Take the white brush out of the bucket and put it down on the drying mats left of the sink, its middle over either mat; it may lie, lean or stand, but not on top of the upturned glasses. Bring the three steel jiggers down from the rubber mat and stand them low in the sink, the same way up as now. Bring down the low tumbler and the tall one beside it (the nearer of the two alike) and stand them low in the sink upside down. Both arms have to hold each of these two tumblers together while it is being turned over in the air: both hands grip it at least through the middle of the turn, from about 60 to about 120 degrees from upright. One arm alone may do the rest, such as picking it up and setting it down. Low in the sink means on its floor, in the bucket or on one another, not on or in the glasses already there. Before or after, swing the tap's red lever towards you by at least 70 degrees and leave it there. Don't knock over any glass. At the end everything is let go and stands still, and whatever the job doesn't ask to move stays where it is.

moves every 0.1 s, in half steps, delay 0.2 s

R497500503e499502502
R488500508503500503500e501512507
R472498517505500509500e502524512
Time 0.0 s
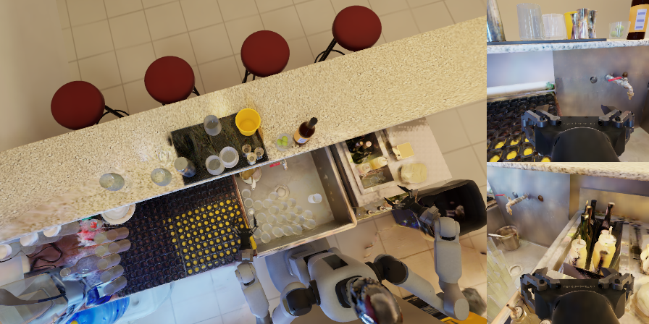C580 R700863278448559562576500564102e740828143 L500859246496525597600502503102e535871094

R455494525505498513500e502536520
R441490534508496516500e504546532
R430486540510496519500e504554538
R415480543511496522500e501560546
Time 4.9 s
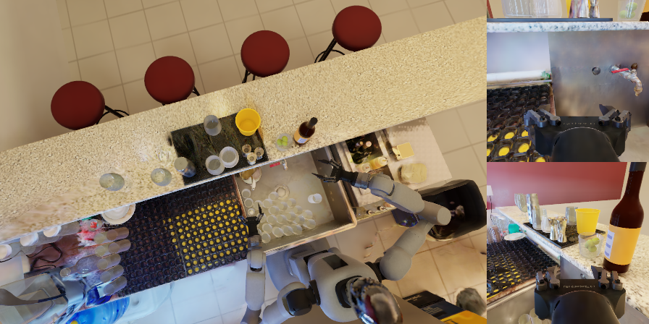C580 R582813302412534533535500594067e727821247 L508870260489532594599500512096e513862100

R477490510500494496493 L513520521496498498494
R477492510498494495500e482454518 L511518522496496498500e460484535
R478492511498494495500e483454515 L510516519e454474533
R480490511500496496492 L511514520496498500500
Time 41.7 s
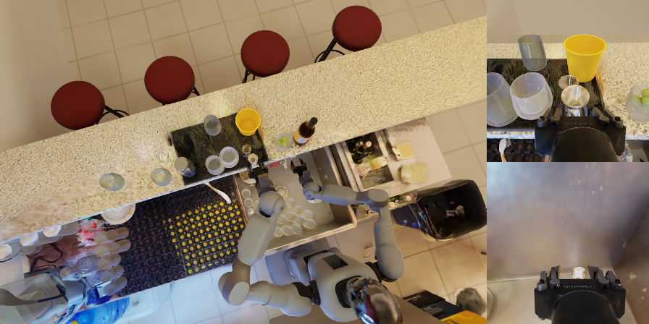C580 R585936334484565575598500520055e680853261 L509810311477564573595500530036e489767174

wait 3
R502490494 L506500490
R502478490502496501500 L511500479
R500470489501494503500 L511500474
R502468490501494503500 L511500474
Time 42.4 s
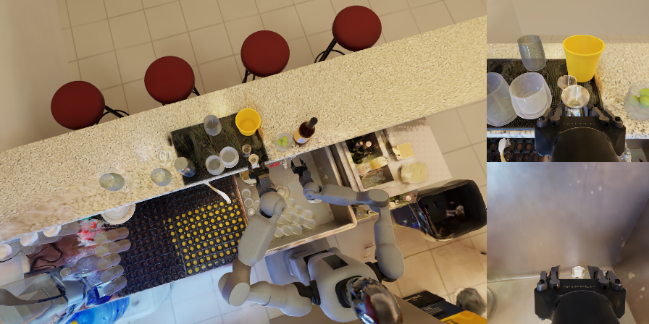C580 R586935333484565575598500521055e681853261 L510809310477564573595499530036e489767173

R502470490 L513500473
R500470489502494501500 L513500473
R500470489502494501500 L513500473
R503470488502494501500 L511500474
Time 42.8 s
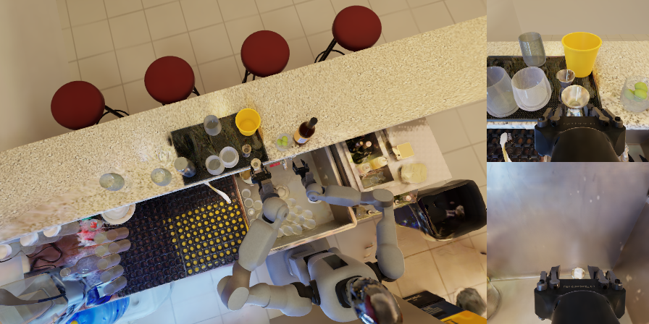C580 R587930332481564575597501523055e685851262 L512809306477564573595499530036e488767170

R503472488 L511500474
R503472488502494501500 L513500473
R501470487501494503500 L513504473
R503470488502494501500 L512506475
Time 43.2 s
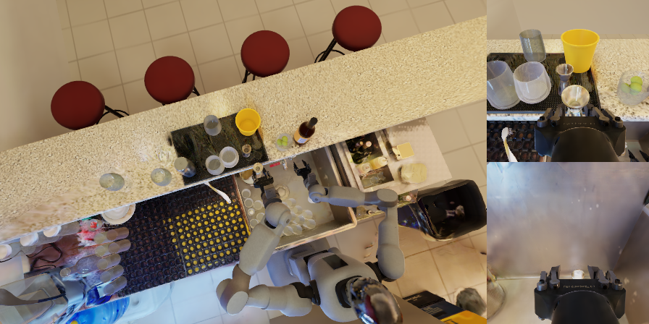C580 R587924329478563574596501527055e690848262 L515810300477564573595499530036e487768167

R503470488502494501500 L512508475
R502470490502494501500 L514508476
R502472490 L512510477
R500470489501494503500e520496493 L510516480500502500490
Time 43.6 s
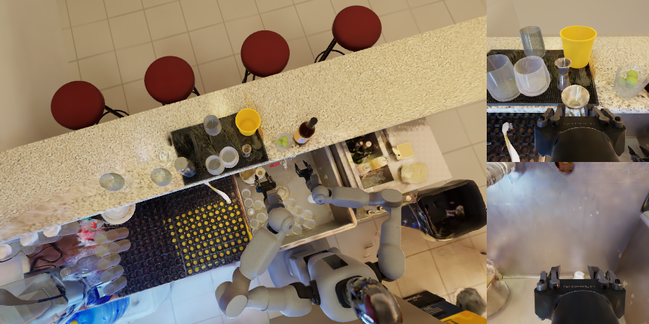C580 R588919327475562574595502531055e693845262 L518810295477564573595499530036e486768164

R501470487501494503500e525496493 L509522484
R505472489501496503500 L508524486
R502472486502494501500 L510526487500502500490
R502468490502494501500 L508528486e487524499
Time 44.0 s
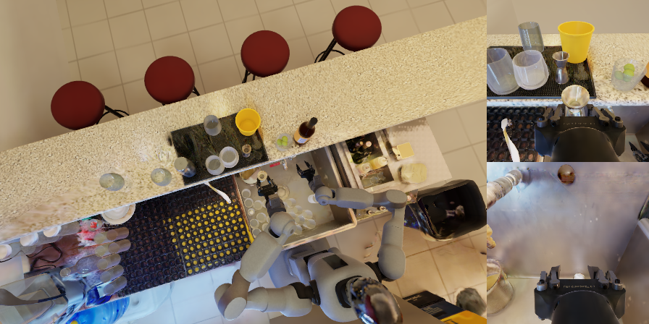C580 R589913324472562574594502534055e698843261 L521814291478564574596499529036e485770162

R502468490 L506532490498502499490e488524504
R502470490501494503500 L506532496
R503470488501494503500 L504530500500502500490
R505470489502494501500 L503532497
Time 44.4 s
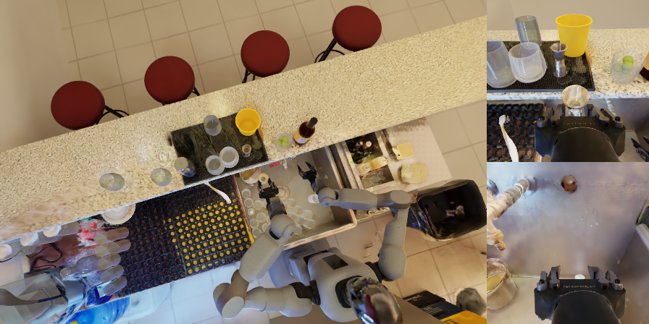C580 R589908322469561573593502538055e701841260 L522819289479564574596499528036e483773162

R500468489 L502534496498502499490
R502470490502496501500 L503534497
R502470490501494503500 L503534499498502499490
R503470488501494503500 L503534499
